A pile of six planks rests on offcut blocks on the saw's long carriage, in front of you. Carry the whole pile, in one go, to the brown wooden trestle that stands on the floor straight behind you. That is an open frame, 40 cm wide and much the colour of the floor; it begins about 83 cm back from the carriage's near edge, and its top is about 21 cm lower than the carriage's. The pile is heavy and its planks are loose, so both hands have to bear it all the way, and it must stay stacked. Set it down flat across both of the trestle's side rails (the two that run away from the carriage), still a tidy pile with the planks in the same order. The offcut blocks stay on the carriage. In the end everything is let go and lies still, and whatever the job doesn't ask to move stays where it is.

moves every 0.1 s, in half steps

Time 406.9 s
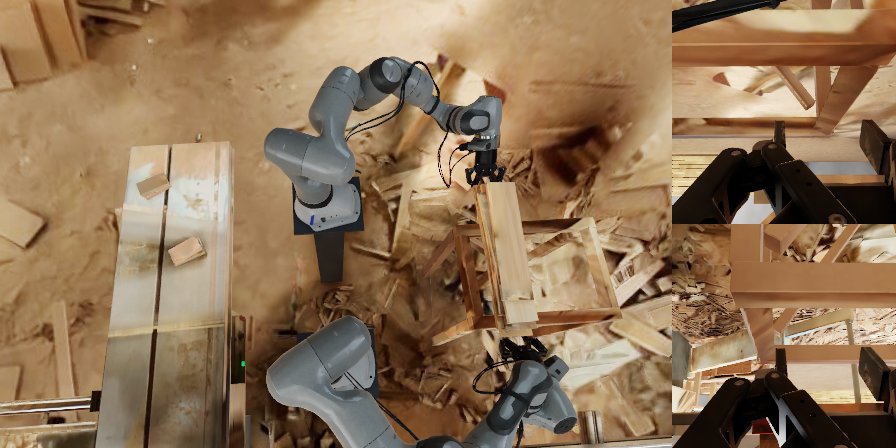C569 R637870413505565424600500506056e529770459 L645871291496566575400499495056e549770208

R507546495 L497546526
R507548493 L498550524
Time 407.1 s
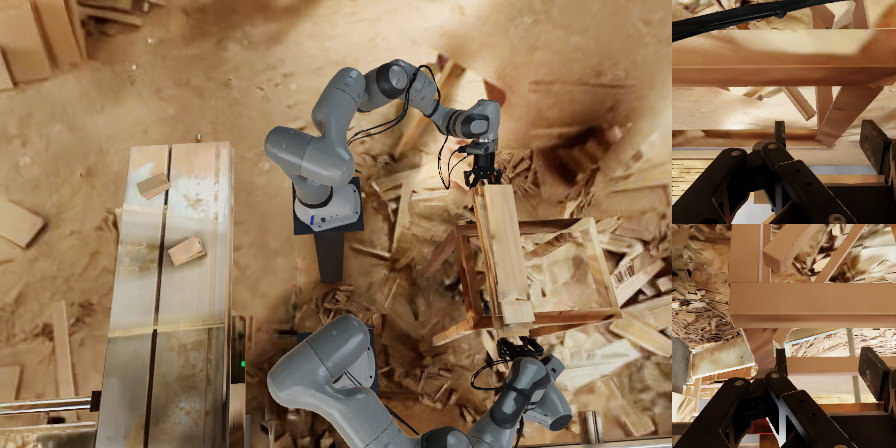C569 R637877413504566425600500506056e531772457 L645877292496566575400499495056e551772211

R503556490 L496554522
R503556490e529528469 L498554522e523520535
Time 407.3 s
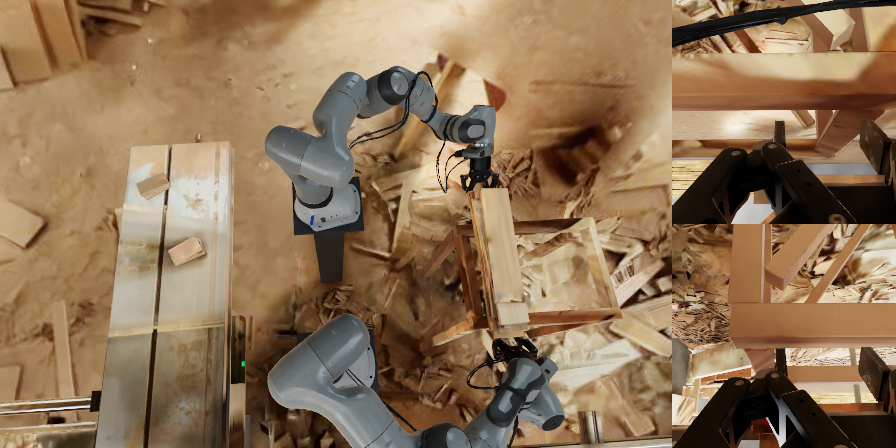C569 R636885413505565424600500506056e533776454 L644885292496566575400499495056e552776213

R509546491e536516464 L502546522e528508539
R513536491 L506536523
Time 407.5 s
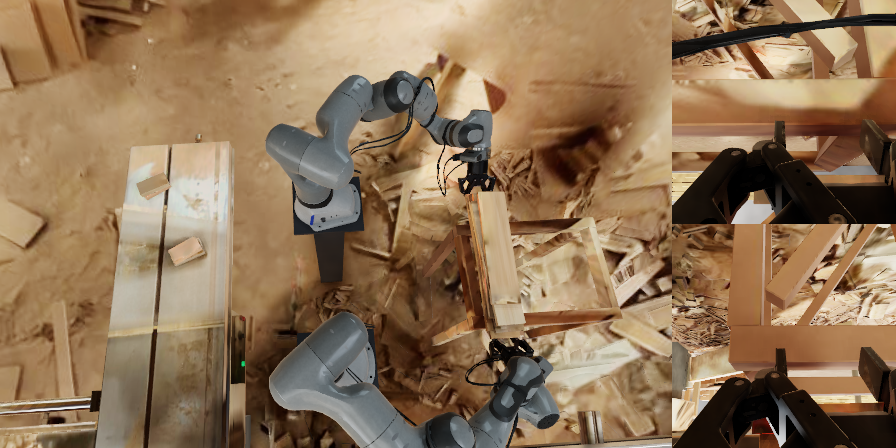C569 R636891413505566425600500506056e536778451 L644891292496566575400499495056e554778216

R511514489 L504512523
R503512488494500501500 L498510520
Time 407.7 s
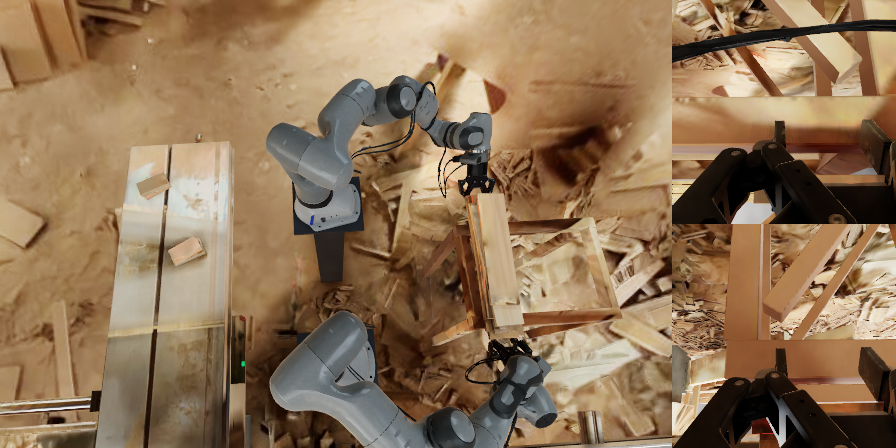C569 R636894413505566425600500506056e538781449 L644895292496566575400499495056e555780219

R503510488e520502478 L500508522e518494524
R509512489e527500473 L502512522e523492531
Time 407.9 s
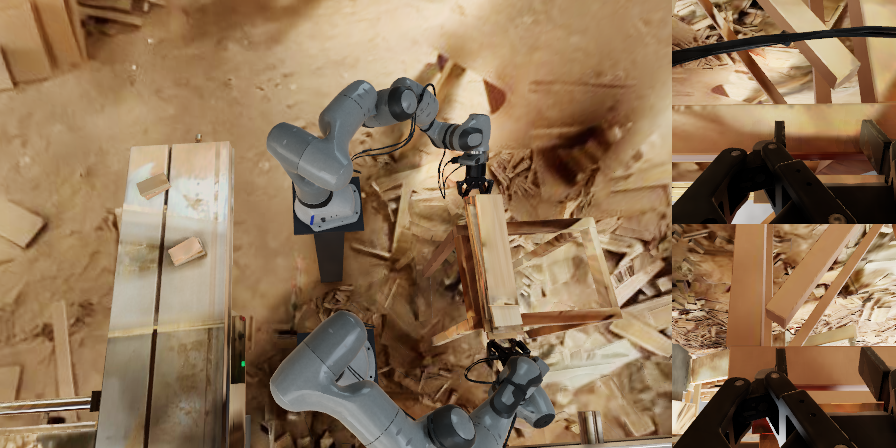C569 R636897413504565424600501506056e539782447 L644897292496566575400499495056e556781220

R511512489 L504512521
R509502489 L504500521
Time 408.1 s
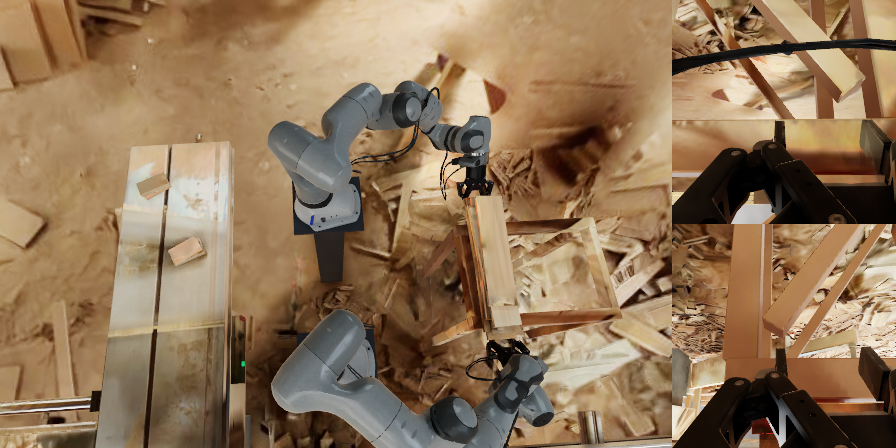C569 R636899413504566425600501506056e541783444 L644900292496567574400499495056e558781223

R503500490492500499500 L498498520506498501500
R507498493494500499500 L500498516e514490518
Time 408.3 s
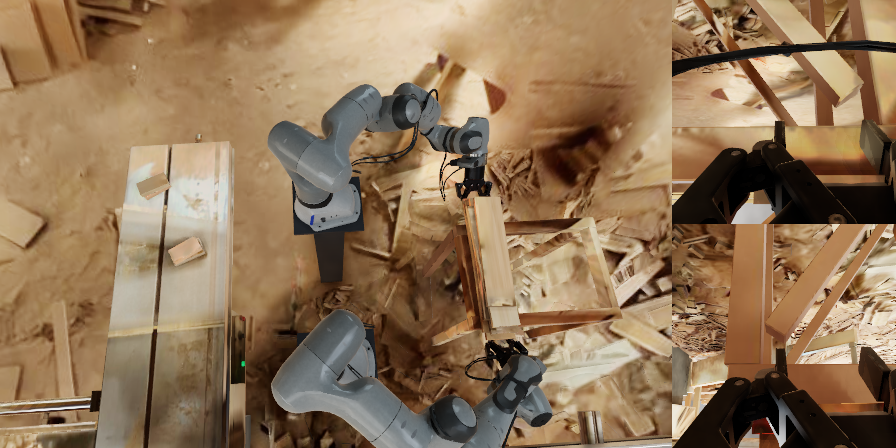C569 R636901413504566425600501506056e541784444 L644901292496566575400499495056e558781224

R510496497e518496480 L503496512e518486522
R508494499e520488480 L503498508
